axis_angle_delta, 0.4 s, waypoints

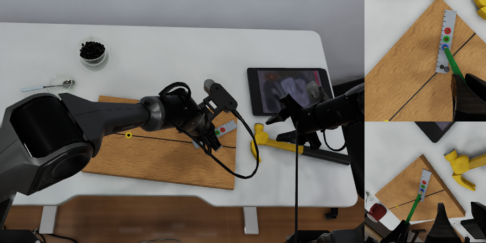R 303 -276 134, 13 49 -86, -68 -59 -44, 44. L 298 -89 130, 19 -23 -95, -79 -62 -1, 9. Camera -10 -8 844, 42 -4 -91, -1 -100 4

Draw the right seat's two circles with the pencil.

right position: 0.0 0.0 0.0; rotation: -0.78 -0.55 0.29 0.3; gripper: 4.5
left position: 1.9 2.8 -0.2; rotation: 0.18 0.10 0.98 3.8; gripper: 0.0
